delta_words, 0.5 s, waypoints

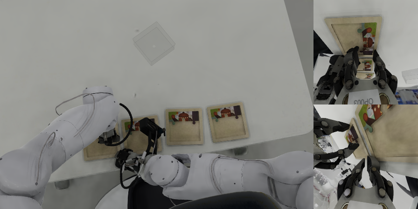R -112 1376 192, -63 71 32, 63 71 -32, 6. L -140 1373 266, 0 100 -2, -13 2 99, 38. Camera 1392, 0 97 24, 100 0 0

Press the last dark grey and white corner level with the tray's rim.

R down 2 tipaway 0 open 1 L up 6 open 4
